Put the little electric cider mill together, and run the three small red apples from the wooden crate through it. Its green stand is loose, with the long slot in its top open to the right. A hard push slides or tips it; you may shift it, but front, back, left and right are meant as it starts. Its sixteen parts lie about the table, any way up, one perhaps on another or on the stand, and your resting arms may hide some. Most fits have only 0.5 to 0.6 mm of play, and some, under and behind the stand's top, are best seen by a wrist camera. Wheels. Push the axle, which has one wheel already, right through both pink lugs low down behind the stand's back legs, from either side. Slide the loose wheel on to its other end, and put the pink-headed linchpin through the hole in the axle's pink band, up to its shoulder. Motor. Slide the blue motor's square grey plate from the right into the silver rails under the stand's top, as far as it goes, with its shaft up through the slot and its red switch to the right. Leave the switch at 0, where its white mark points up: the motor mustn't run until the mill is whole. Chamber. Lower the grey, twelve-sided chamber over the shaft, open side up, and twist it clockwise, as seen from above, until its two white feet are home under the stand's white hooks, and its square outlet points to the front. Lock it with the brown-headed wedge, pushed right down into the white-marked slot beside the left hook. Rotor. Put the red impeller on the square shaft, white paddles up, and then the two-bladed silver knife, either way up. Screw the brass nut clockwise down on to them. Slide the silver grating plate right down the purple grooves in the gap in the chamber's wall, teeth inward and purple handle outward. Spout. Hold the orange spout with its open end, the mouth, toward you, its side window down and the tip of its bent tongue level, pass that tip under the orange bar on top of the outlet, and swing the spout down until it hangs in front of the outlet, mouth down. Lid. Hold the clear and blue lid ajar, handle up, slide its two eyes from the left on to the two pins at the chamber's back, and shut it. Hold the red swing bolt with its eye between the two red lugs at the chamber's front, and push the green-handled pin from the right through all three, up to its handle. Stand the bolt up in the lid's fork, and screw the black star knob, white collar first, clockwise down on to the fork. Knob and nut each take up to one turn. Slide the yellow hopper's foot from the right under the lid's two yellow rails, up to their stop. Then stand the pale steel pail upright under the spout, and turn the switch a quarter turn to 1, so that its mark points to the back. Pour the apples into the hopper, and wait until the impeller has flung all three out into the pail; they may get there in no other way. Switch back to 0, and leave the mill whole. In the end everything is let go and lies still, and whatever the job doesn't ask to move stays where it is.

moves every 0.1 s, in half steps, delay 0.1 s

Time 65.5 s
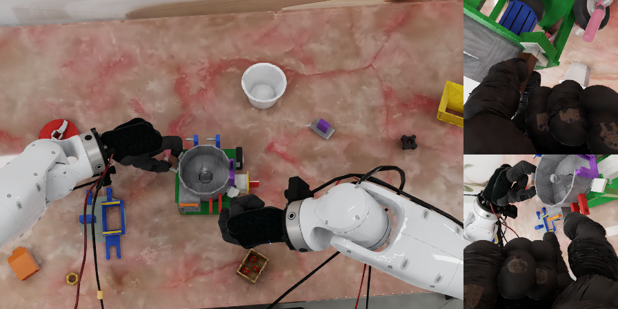C570 R503746313484585550595499532023e615701261 L472770344576550459548500588009e395704270

hold
hold
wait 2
L496502502500500500508
L494502503500500500508
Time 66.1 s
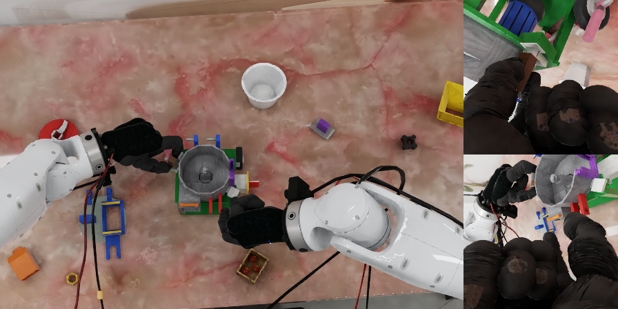C570 R503746313484585550595499532023e615701261 L472770344576550459548501588014e395704270

L489494505500500500506
L485484507
L475466514
L468454519
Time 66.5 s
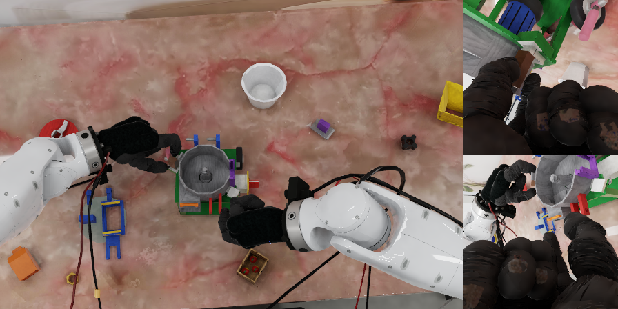C570 R503746313484585550595499532023e615701261 L470768345576550458548501588020e394703270

L460468522503494508500
L454488522503488514500
L427514525504478526505
L405530531505472537505
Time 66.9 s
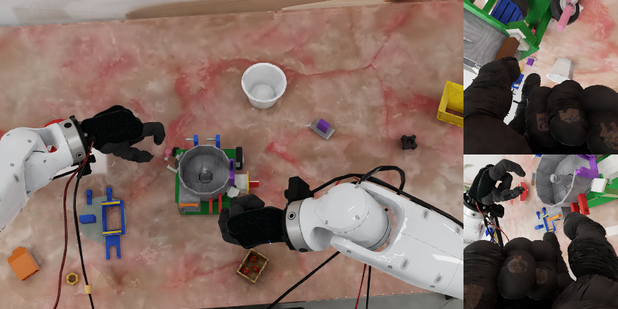C570 R503746313484585550595499532023e615701261 L461765349574557464542503591021e390698268

L388538534506468545506
L386538538508466547500
L386538538506466547506
L386540536506466545500
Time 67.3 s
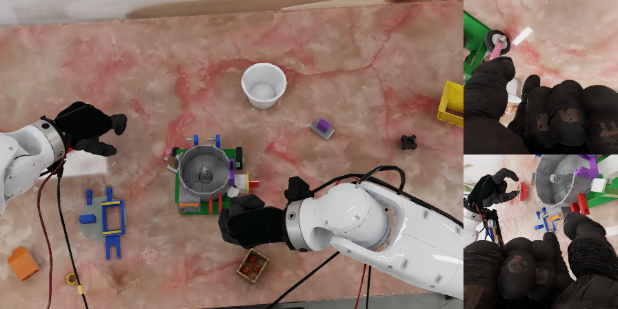C570 R503746313484585550595499532023e615701261 L439773357558579483517509598027e385694264

L386540538506466547506e499510492
L384544538506464547500e506516501
L396540535506466541505
L409538530504472539500
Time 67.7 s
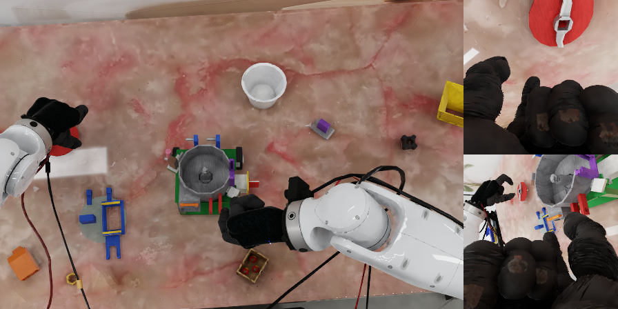C570 R503746313484585550595499532023e615701261 L415782365531595499489505599033e385695263

L434530522501480528500
L454522516500486518500
L477512506501494508500
L492504499
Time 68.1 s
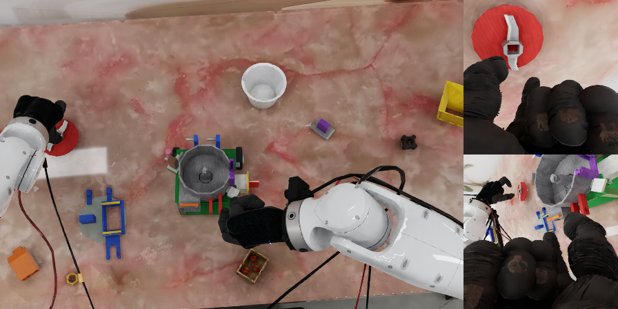C570 R503746313484585550595499532023e615701261 L403787369514599503475500597035e389697267

hold
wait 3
L498528500
L496554498500502502500
L499546494
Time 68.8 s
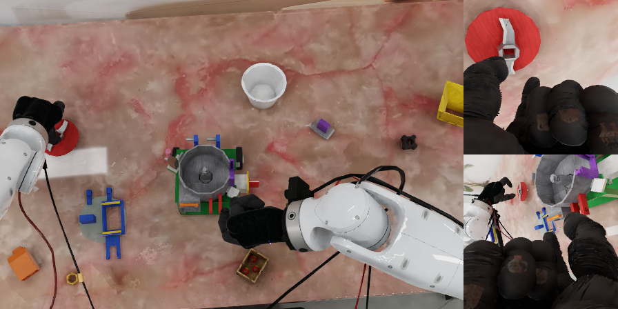C570 R503746313484585550595499532023e615701261 L402790370513599504475499597035e390699267

L496532496
L496524502
L502520500500500500493
L508510501500500500493
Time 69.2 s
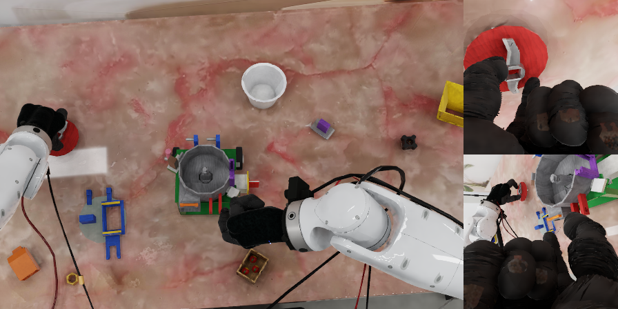C570 R503746313484585550595499532023e615701261 L401796369512599503476500597035e393702269

L510504501500500500494
L508504503
L506502501500500500484
L502502500500500500485
